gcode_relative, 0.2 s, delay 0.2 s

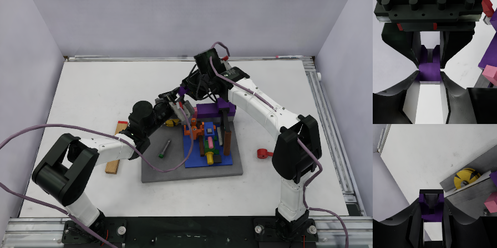R 432 6 208, 63 31 -71, -50 -54 -68, 28. L 405 31 208, 73 -68 1, -48 -54 -69, 27. Camera -168 9 954, 52 0 -86, -1 -100 0

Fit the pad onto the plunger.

T1 G91 G1 X0.0 Y0.0 Z0.0 A0.0 B0.0 C0.0 S41.5
T2 G91 G1 X-0.9 Y0.1 Z0.0 A-0.5 B0.5 C-0.5 S0.0
